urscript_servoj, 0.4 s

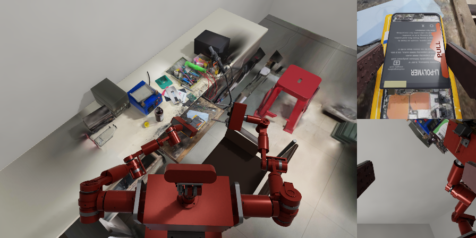R joints 151 -76 -93 -23 103 92 41, 563 -171 132, 17 98 6, -70 17 -69, 89. L joints -125 -107 149 -65 -3 53 -26, 582 -48 -46, 56 -48 -68, -64 -77 1, 64. Camera -166 29 1185, 54 2 -84, 3 -100 0
servoj([2.6274, -1.3337, -1.6317, -0.4090, 1.8009, 1.5974, 0.7149]) # right
rq_move(13) # right
servoj([-2.1838, -1.8745, 2.6002, -1.1296, -0.0523, 0.9290, -0.4566]) # left
rq_move(82) # left

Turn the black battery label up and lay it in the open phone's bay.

rq_move(15) # right
servoj([-2.1789, -1.8922, 2.5962, -1.0721, -0.0264, 0.8710, -0.4613]) # left
rq_move(193) # left
